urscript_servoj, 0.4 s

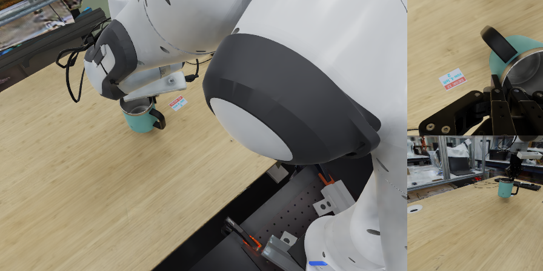R joints 39 28 -29 -122 25 146 15, 569 90 138, 2 2 -100, 43 90 3, 6. Camera 117 286 842, 35 -29 -89, -64 -77 0
servoj([0.6736, 0.4827, -0.5089, -2.1271, 0.4422, 2.5533, 0.2616])
rq_move(237)

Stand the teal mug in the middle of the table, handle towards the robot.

servoj([0.7293, 0.5930, -0.5368, -2.0087, 0.4829, 2.4982, 0.5770])
rq_move(254)
